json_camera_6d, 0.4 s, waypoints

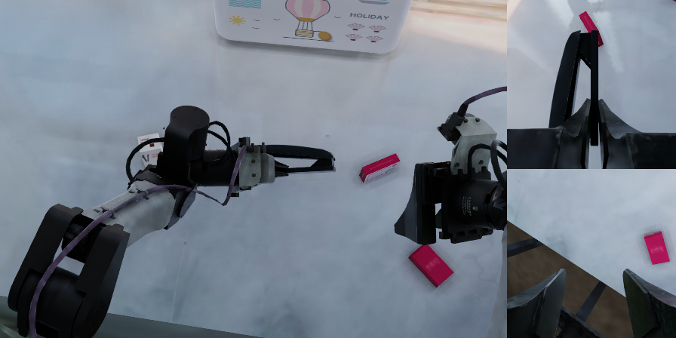R 228 71 859, -45 -5 89, 89 -8 45, 62. L 47 2 1045, 97 0 26, 3 99 -10, 8. Camera 1033, 0 -41 -91
{"right": {"position": [0.228, 0.071, 0.859], "rotation": [-0.052, -0.995, -0.081, 0.889, -0.083, 0.450], "gripper": 0.062}, "left": {"position": [0.047, 0.002, 1.045], "rotation": [0.259, -0.104, -0.960, 0.027, 0.995, -0.100], "gripper": 0.008}}

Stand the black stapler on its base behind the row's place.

{"right": {"position": [0.208, 0.051, 0.899], "rotation": [-0.112, -0.985, -0.134, 0.766, -0.171, 0.619], "gripper": 0.061}, "left": {"position": [0.072, 0.026, 0.996], "rotation": [0.036, 0.170, -0.985, 0.003, 0.985, 0.170], "gripper": 0.000}}
